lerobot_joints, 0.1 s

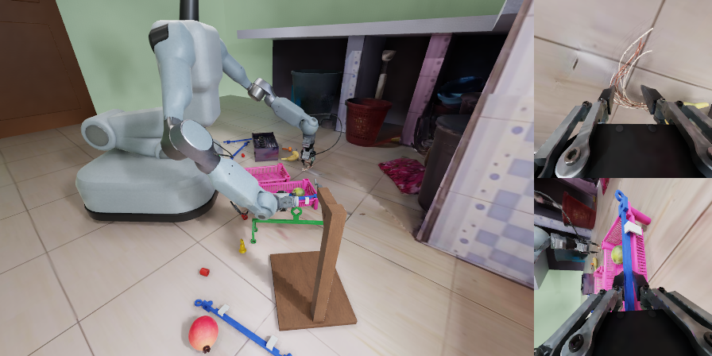R joints -46 47 -32 58 90 -19 -39, 411 -146 76, 37 80 -47, 11 -53 -84, 16. L joints 16 -70 38 -37 46 5 62, 561 309 38, 8 25 -96, -94 34 1, 46. Camera 328 -1060 712, -2 87 -49, 100 3 0
{"right_j1.pos": -45.9, "right_j2.pos": 47.2, "right_j3.pos": -31.5, "right_j4.pos": 58.2, "right_j5.pos": 90.0, "right_j6.pos": -18.8, "right_j7.pos": -39.5, "right_grip.pos": 16, "left_j1.pos": 15.7, "left_j2.pos": -69.9, "left_j3.pos": 37.6, "left_j4.pos": -37.2, "left_j5.pos": 45.5, "left_j6.pos": 4.8, "left_j7.pos": 62.4, "left_grip.pos": 45}

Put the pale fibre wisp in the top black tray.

{"right_j1.pos": -45.9, "right_j2.pos": 47.5, "right_j3.pos": -31.9, "right_j4.pos": 57.8, "right_j5.pos": 89.5, "right_j6.pos": -18.7, "right_j7.pos": -38.5, "right_grip.pos": 0, "left_j1.pos": 20.1, "left_j2.pos": -57.6, "left_j3.pos": 36.8, "left_j4.pos": -63.0, "left_j5.pos": 46.3, "left_j6.pos": 16.0, "left_j7.pos": 66.7, "left_grip.pos": 2}
